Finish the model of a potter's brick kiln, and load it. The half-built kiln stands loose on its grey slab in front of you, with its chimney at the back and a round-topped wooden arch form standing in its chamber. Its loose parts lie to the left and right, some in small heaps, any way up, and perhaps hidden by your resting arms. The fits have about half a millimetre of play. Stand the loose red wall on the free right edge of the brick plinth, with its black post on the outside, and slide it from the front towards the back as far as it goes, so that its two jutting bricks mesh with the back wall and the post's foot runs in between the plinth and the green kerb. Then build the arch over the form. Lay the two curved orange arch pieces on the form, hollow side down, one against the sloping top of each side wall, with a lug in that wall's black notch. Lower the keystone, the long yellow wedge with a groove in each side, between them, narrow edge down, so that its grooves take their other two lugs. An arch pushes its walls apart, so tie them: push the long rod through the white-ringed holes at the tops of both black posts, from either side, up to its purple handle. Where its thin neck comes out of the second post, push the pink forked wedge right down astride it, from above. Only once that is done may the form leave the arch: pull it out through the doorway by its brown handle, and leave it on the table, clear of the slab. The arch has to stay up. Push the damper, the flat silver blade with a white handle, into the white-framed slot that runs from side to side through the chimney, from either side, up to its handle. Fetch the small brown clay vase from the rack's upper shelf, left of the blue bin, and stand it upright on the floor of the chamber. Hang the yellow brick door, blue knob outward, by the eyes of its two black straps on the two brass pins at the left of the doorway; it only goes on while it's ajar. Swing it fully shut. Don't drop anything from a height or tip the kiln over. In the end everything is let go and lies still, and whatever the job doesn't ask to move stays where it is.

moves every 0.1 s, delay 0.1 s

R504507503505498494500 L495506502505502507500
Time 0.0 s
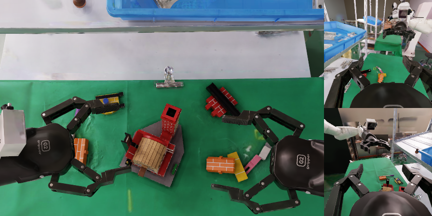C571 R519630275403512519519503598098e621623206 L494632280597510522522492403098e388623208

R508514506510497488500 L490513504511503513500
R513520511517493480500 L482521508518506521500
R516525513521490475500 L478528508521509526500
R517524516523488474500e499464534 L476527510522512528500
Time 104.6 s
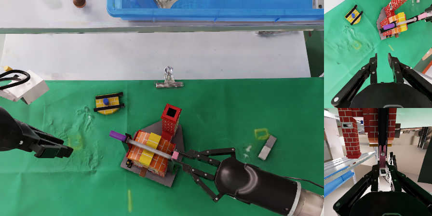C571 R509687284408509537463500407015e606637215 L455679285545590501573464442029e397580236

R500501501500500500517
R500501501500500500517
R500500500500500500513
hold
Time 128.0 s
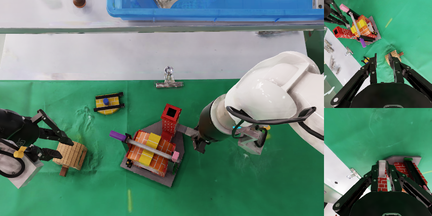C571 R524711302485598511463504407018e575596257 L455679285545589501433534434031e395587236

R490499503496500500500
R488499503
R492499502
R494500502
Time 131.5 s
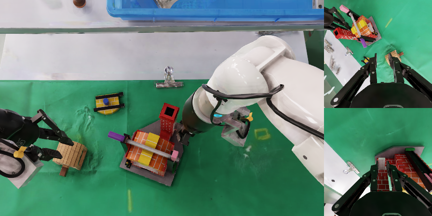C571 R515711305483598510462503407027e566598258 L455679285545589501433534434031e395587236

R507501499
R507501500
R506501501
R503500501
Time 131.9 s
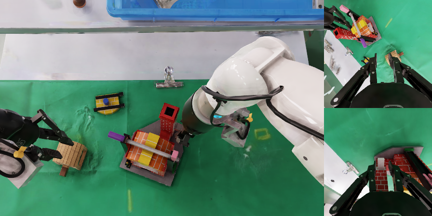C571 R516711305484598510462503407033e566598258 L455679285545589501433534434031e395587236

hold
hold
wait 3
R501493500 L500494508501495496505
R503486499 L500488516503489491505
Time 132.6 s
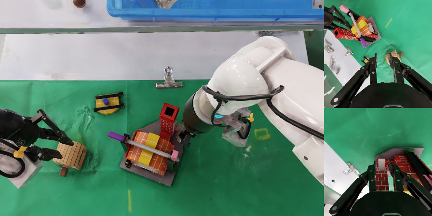C571 R516710304484598510462503407033e567597258 L456678286546589503435536433032e394588233

R504476499 L499481526505482485500
R504469498 L499477532506478481500
R504470493495510507500 L498475535506477479500
R504475486490519514500 L498475535505478478500
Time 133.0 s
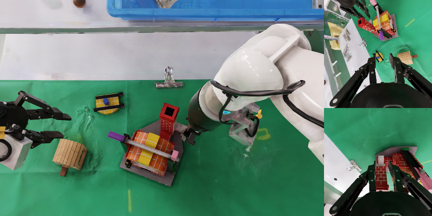C571 R517700302481598508458500409033e573593257 L456669299563574525467554422036e387593223

R508486482487525518500 L498476535504479477500
R508494480485527519500 L497476536503479476500
R508498478483528520500 L496479537501479475500
R507497479482528521500 L496480537501479475500
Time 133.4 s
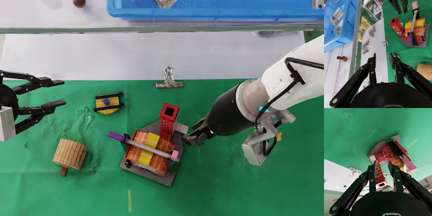C571 R519695294457590500433468433033e589597251 L456659314574548548511561422036e382601213

R508498480482528520500 L497482537500480474500
R508498479481528520500 L498483536500481473500
R507498478481527520500 L499486538499482471500
R508498479480527520500 L499488537498482470500
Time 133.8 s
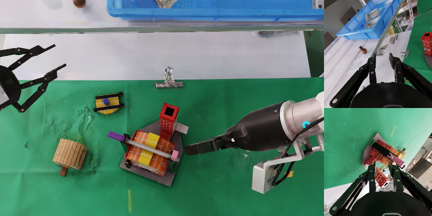C571 R520693286433574500429435473033e605607239 L455651329571520568553549431036e384613208

R508498479480526520500 L499489538497483470500
R509499479480526521500 L500489538497484469500
R510500478479525521500 L500490531498488474500
R509501477478524521500 L500494524498491479500
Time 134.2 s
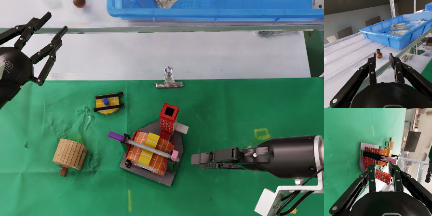C571 R522690278415552509450415516033e615618222 L455647344558496582581519444036e391628209

R509500478478524521500 L499496513499495489500
R509500478479524521500 L500499504499499496500
R509501477478523522500
R508502476478522523500
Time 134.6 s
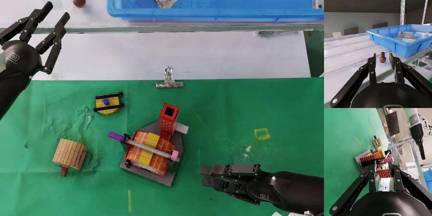C571 R524687271408528527489415551033e619627202 L455646347553492584584510447036e396633210

R508501476479522523500
R506501475479522524500
R505501474479521525500
R505500475479521525500
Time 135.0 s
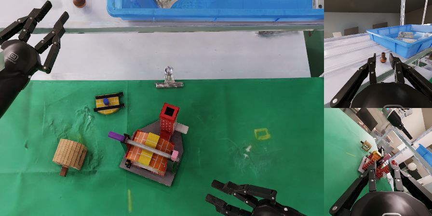C571 R527686263413508549533435569033e617634184 L455646347553492584584510447036e396633210

R505500480483517520500
R504500484487514516500
R503500493494508509500e488509478
R500501496498503503500e492506490
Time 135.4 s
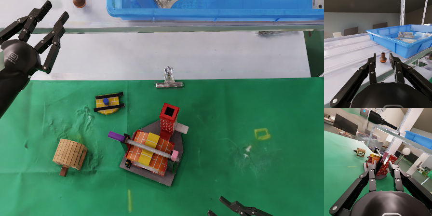C571 R529685257423500564558458570033e613639171 L455646347554492584584510447036e396633210

hold
hold
R501502501
hold
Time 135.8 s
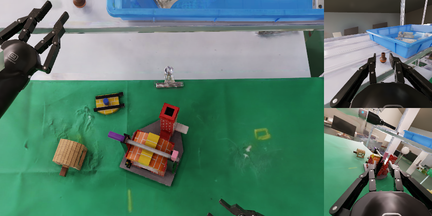C571 R529685257424500565559458569033e612640169 L455646347554492584584510447036e396633210

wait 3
L506506507501499500500
L510510513501499499500
L513509512
L510504511501499499500
L509503511
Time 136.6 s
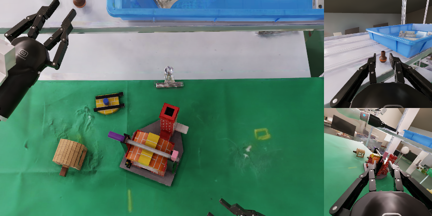C571 R529685258424500565559458569033e611640169 L458649351552491585585510448036e401636214

L507502510
L505501508501499499500
L504502504
L504500504
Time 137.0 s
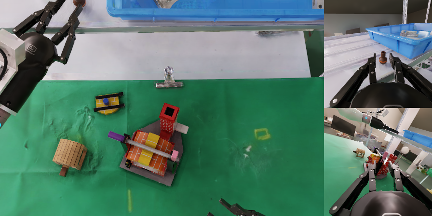C571 R529685258424500565559458569033e611640169 L461650355551490585586510449036e405638217

L503498506
L505498507
L505500506
L503500504
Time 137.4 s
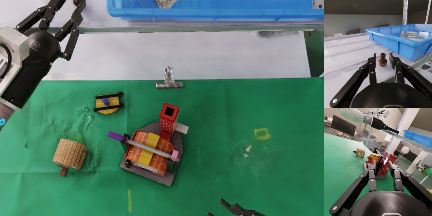C571 R529685258424500565559458569033e611640169 L462649357551489585586510450036e406639219

L502500502
hold
hold
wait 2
L500501500500500500464
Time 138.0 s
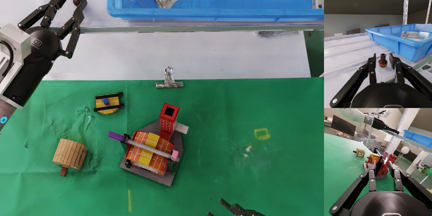C571 R529685258424500565559458569033e611640169 L462650358551489585586510450036e407639220

L500500500500500500464
L500500500500500500475
L500500500500500500487
L500500500500500500487
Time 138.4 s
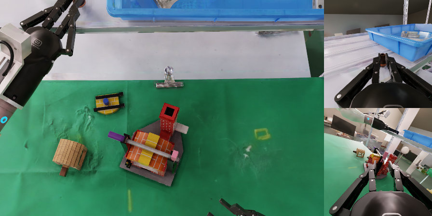C571 R529685258424500565559458569033e611640169 L462650358551489585586510450013e406638219

L500500500500500500487
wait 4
L500494500
L500488500
L502483486502502499490
L503481472503503497490
L507490454505504495490
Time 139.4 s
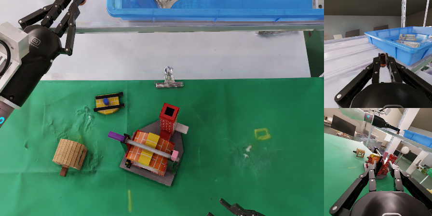C571 R529685258424500565559458569033e611640169 L463645354553487584585510448013e404638216

L510497443507504494490
L512503437507504494490
L513499437508503493490
L512498438507502493490
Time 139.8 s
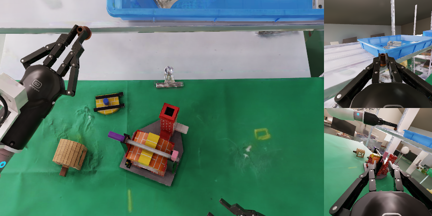C571 R529685258424500565559458569033e611640169 L468643328556474578582510444013e403644200

L513500438505502493490
L512504439503500494490
L513509439502499495490
L514520443498498496490
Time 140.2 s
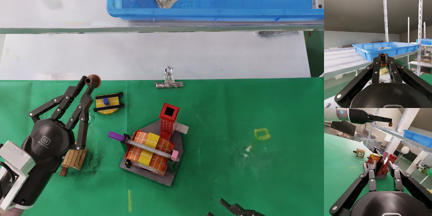C571 R529685258424500565559458569033e611640169 L474646302555466576582507444013e408650183

L514528448496496496490
L515540456493494498490e527508454
L515547463490494500490
L514555472488494502490
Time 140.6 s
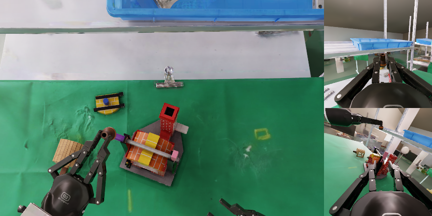C571 R529685258424500565559458569033e611640169 L480659285550470581585501448013e414652167

L513557479487493503490
L513561483486493505490
L513562484485494506490
L512561485486494507490
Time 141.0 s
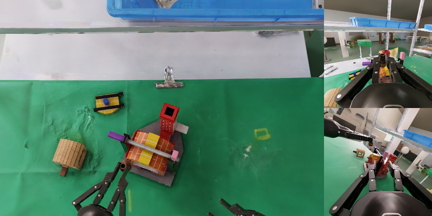C571 R529685258424500565559458569033e611640169 L487686276543492590590498457013e425653154

L512560485486494507490
L511548496489496505490
L510534506492497503490
L505516513497498502490
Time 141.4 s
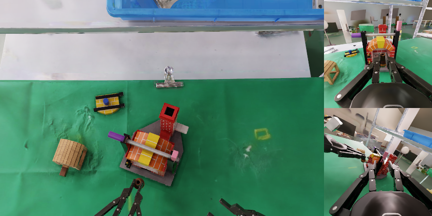C571 R529685258424500565559458569033e611640169 L492705273538509592592500462013e433653150

L503506513
L500501509
L499502503e495501504
L498502501e495500502
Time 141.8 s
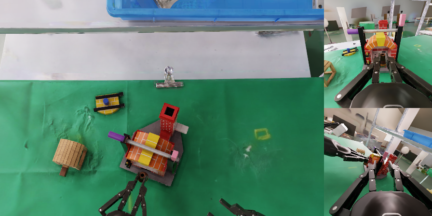C571 R529685258424500565559458569033e611640169 L493707276538510592593500462013e435655152

L498500501
hold
hold
hold
